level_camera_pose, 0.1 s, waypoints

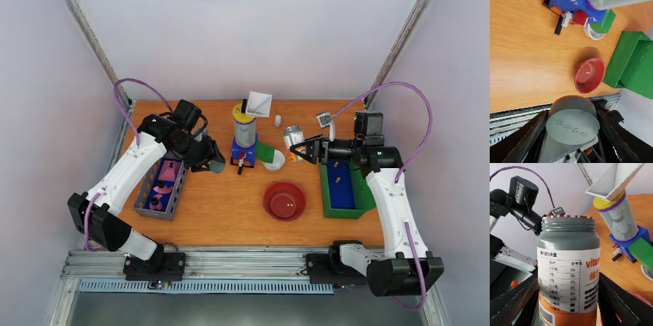R 137 614 412, -91 30 29, 41 64 65, 52. L -101 709 417, 52 85 7, 82 -52 22, 49. Camera 966, -1 86 51, 100 1 0
R534654353409530529541564565052 L475677354552585507582448522049

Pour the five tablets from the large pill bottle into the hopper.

R518641365408530525538586533046 L475677354552585507582448522043
